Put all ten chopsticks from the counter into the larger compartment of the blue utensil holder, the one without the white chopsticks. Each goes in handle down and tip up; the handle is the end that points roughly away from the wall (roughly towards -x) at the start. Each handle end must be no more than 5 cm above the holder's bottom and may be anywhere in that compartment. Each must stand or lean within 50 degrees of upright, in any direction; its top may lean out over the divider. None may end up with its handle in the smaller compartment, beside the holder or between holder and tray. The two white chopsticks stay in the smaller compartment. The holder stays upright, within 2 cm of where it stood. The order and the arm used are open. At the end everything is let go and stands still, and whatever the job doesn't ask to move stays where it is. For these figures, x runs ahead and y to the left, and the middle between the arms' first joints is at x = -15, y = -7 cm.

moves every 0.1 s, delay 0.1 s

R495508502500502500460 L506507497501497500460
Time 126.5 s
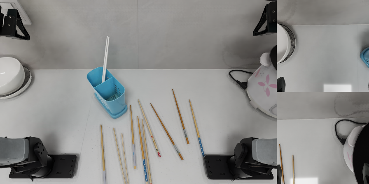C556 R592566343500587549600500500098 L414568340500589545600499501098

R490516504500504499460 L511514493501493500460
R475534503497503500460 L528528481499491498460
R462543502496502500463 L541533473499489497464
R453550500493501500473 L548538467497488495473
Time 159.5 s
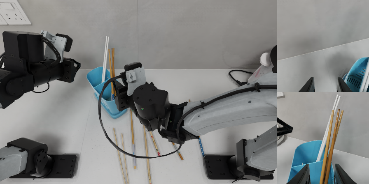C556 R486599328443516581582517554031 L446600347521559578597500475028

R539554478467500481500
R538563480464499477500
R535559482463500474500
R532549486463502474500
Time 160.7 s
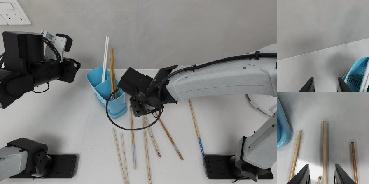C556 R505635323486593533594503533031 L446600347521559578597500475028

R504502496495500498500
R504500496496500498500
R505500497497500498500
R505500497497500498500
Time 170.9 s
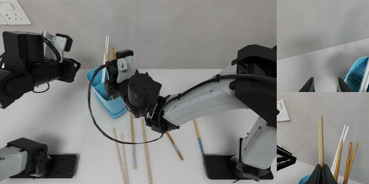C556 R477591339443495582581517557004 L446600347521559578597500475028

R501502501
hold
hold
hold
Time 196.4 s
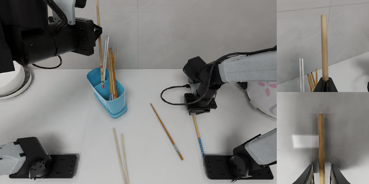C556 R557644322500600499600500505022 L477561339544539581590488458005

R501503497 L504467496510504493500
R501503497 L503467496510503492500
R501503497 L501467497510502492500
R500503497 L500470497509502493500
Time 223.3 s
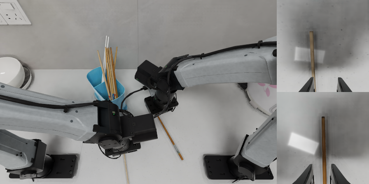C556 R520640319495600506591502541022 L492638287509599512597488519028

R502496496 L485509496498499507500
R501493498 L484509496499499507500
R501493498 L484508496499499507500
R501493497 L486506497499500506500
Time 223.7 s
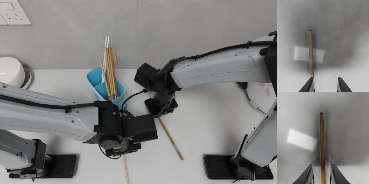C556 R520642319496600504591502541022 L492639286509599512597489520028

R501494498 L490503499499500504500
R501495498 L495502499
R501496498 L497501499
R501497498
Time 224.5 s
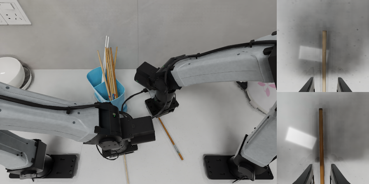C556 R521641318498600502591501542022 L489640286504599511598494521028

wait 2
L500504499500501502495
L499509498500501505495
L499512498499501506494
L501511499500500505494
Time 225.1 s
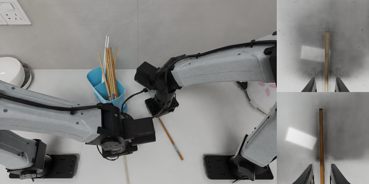C556 R521641318497600503591501542022 L488642285501600510598497521023

L504506500500500503494
L506505500500500502494
L505507500500501503494
L504508500500501503494
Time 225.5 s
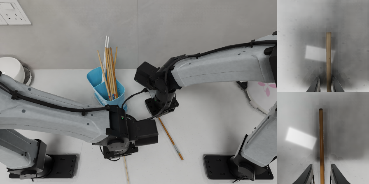C556 R521641318497600503591501542022 L487644285496600509598502521014

L503509499500501502495
L502509499500500501495
L500508499500500501495
L499508499
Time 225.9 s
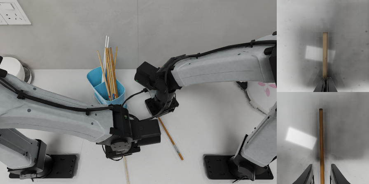C556 R521640318497600503591501542022 L489644285496599509598502520004

L493492500501501503500
L489475501502502504500
L487453509508505503500
L490432519514507500507
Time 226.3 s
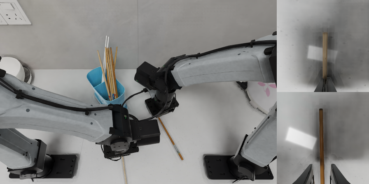C556 R521640318497600503591501542022 L486642285493599509598505520003

L494419532522512496500
L491416541528516496500
L491418548534520495500
L494419552538522493500
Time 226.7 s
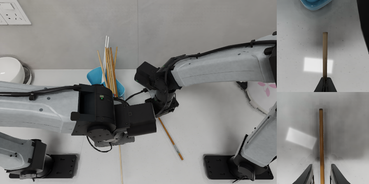C556 R521640318497600503591501542022 L486620292503596527599494510003

L495419554542520491500
L496418556544518490500
L497417557547512490500
L497418557549508491500
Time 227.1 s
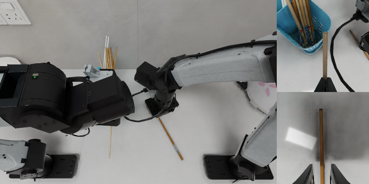C556 R521640318497600503591501542022 L483598305520580556598485486003

L497423555548503494500
L498423553547500495500
L500423550543501494500
L501423547539503494500
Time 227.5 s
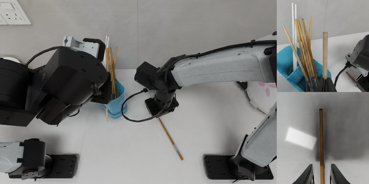C556 R521640318497600503591501542022 L481581320528551582596489474003

L497430542531501493500
L495438536524500493500
L499454521516502494500
L503467510511503495500
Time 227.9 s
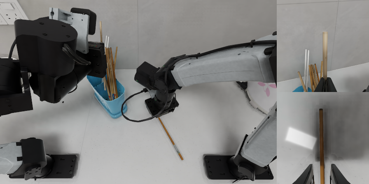C556 R521640318497600503591501542022 L478567334527529592596495474003

L505474502508504494500
L504477501507502494500
L503479500506502493500
L502480500505501493500
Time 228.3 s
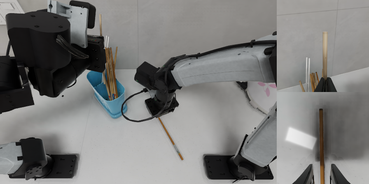C556 R521640318497600503591501542022 L478565335528525592596497471003

L501482500504501494500
L501486500503500495500
L501490500502500497500
L501493500
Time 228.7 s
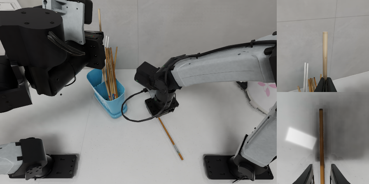C556 R521640318497600503591501542022 L479561335530521593595494470003

L499495501
L499496501
L499497500
hold
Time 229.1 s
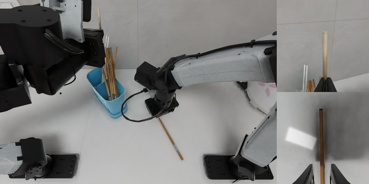C556 R521640318497600503591501542022 L479560335530520593595493470003

hold
hold
hold
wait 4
R501505499499500499500 L500510501501500498490
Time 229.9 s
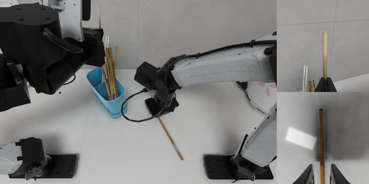C556 R521640318497600503591501542022 L479560335530520593595493470003

R502510498497500498500 L501517501503500495497
R502513497497500497500 L502543501503500495498
R502515497496500496500 L503563502502500496498
R502516497496500495500 L503571502502500497498
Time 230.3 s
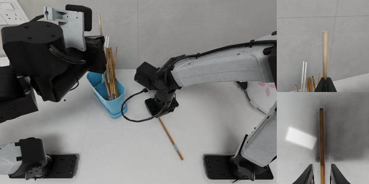C556 R521641318498600502591501542022 L479568335531518593595492470003

R501516499496500495500 L502566502502500496498
R501513498497500496500 L502551501503500495498
R503510498497500497500 L502540501503500495498
R504509497497500497500 L501527501503500496498
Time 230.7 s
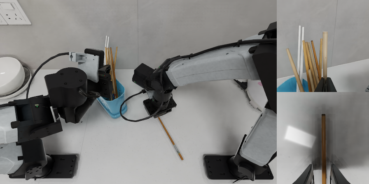C556 R520643319499600501591500542022 L478594335530521593595495470003

R504508497498500497500 L500523500501500498498
R504508496498500497500 L499513499
R504508496498500497500 L499507499
R504508497498500498500 L498506499
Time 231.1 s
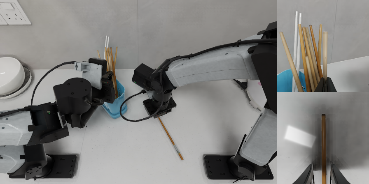C556 R520644319500600500591500542022 L479598335530520593595494470003

R503506498 L498507499
R503504498 L497508499
R503504498 L497509499
R502504498 L498508499
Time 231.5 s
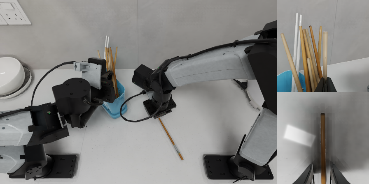C556 R520644319500600500591500542022 L479598335531519593595493470003

R502504498 L499505499
R502504498 L499503500
R502504498
R502504498
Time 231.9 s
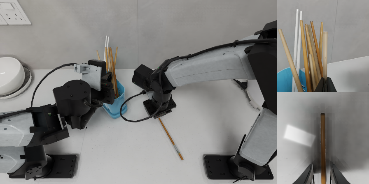C556 R520644319500600500591500542022 L479600335530520593595493470003

R502504498
R502504498
R503504498
R502503498499500499495 L498503500500499501526
R502502498499500499495 L496505499499498502526
R502502498499500499494 L492504490498498502519
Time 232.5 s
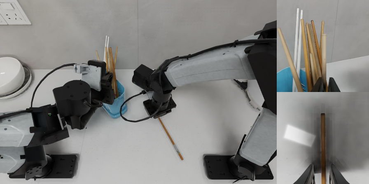C556 R520644319500600500591500542020 L478600335530520593595493471018

R503502498499500499494 L490502481498498503500
R503503498499500499494 L485502477497501504500
R503502498499500499495 L483505478494504506500
R503503497499500499495 L471510493491504509500
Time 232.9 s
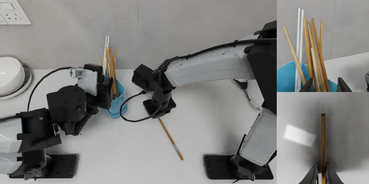C556 R520644319500600500591500542012 L476599330532521593595494469028

R503502497499500499495 L463514504487504512500
R503503497499500499495 L460516516483504513500
R503502498499500499495 L467515519479506514500
R507489495498501497500 L475509523475508513500
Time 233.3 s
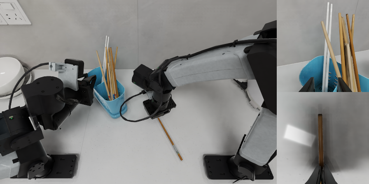C556 R520644319500600500591500542004 L461600334525531592597496475028

R511475493497501495500 L478506524473510511500
R506448496503501499500 L479502524478508507500
R496423504510501505507 L480498521485505504500
R480402514521500515500 L493496509492506502500
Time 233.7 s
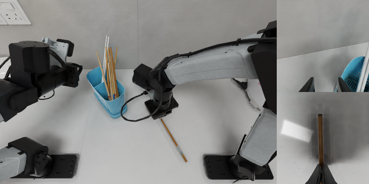C556 R522640317504600497591497542004 L447602345516555582598500480028

R470394519528498520500 L503492502497507500500
R469398520532498523500 L508492499500506500500
R470403521533498525500 L507491499501505500500
R470405523536499526500 L506490500501503500500
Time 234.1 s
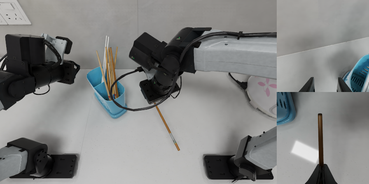C556 R513611321483596521589506546004 L445603346518560578597500477028

R465401527539500530500 L505490501502503499500
R460396530541502531500 L504491501
R457392532542504532500 L502494501
R454391534542505532500 L502495501
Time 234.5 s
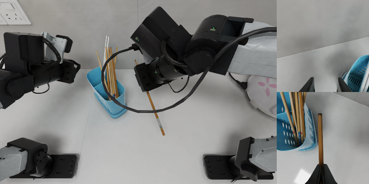C556 R503590325461579547585512551004 L446602346520560577597500475028

R454390534542506532500 L501496501
R454395534538506530500 L500497500
R452401533535505527500
R458418529526504522500
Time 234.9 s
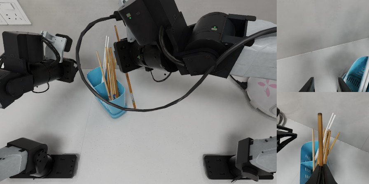C556 R488569333447550568583513555004 L446600346521559578597500474028

R467432522519503518500
R483445513513502515500
R494453506510502513500
R502460503508502511500
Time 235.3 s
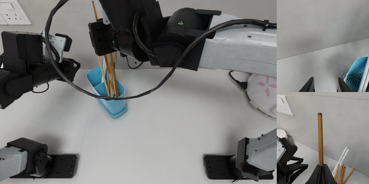C556 R476560339443535574581514556004 L446600346521559578597500474028

R503463502507502510500
R503464502506502509500
R504465502506502509500
R504468501505502508500
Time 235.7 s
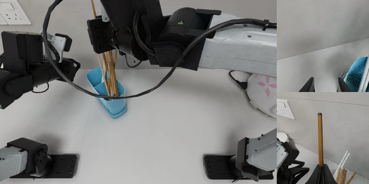C556 R476558340442532575581514557004 L446600346521559578597500474028

R504475500504502507500
R504483499502501504500
R504489498
R502494498
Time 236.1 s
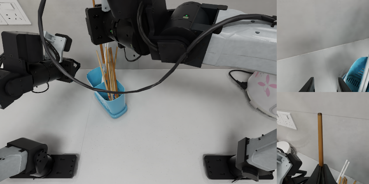C556 R477551340442525577581517556004 L446600346521559578597500474028

hold
R499503499
R499504499
R499504499
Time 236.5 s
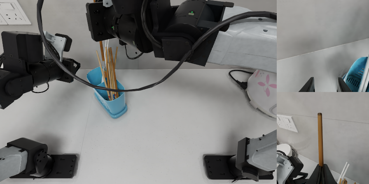C556 R477550340442524577581518556004 L446600346521558578597500474028

R499504499
R499504500
R499504500
R499504500
R499503500
R499503500
R499502500
R499502500
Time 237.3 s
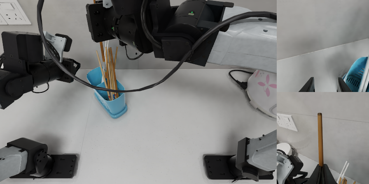C556 R477550340442525577581517556004 L446600346521559578597500474028

hold
R498509501501500503500
R497516501502500505500
R496542501502500505500
R498561500502500505500
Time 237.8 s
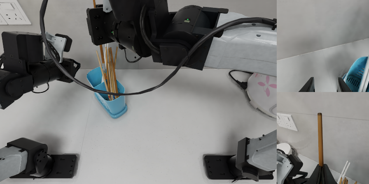C556 R476554340442524577581518556004 L446600346521559578597500474028

R500567500502500505500
R500562500503500506500
R498545501503500507500
R496539501503500506500
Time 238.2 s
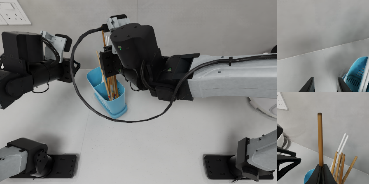C556 R478579340442527577582516556004 L446600346521559578597500474028

R497531501502500503500
R499526500501500501500
R501517500
R502512500
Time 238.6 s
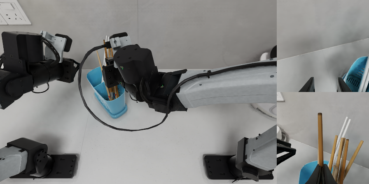C556 R477588340442525577581517556004 L446600346521559578597500474028

R502510500
R502510500
R502511500
R502510500
